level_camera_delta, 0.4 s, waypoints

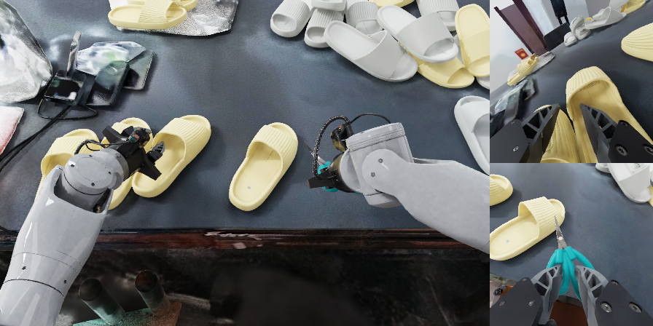R 183 646 444, -2 85 52, 96 -12 24, 22. L -209 692 584, 31 47 83, 73 44 -52, 33. Camera 756, 0 80 60, 100 0 0

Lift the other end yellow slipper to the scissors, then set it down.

R500500500500500500478 L505515520500498500467
